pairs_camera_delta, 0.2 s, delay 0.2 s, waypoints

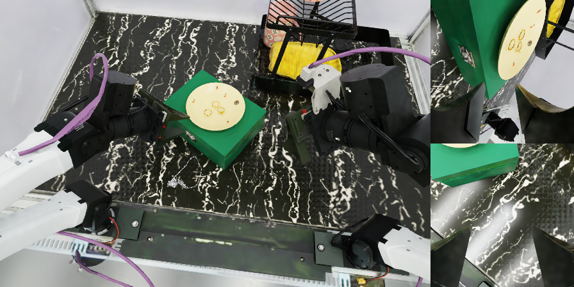R 181 -18 575, -42 -20 89, 82 -51 27, 80. L -83 -47 646, 52 -21 82, 41 -79 -46, 39. Camera 679, 0 -48 -88

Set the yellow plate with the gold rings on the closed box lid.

R: position x=+0 y=-1 z=-1 rotation rx=+0.2 ry=+0.0 rz=-0.4 grip=-1 | L: position x=+1 y=-2 z=-1 rotation rx=+0.2 ry=+0.1 rz=-0.1 grip=+1
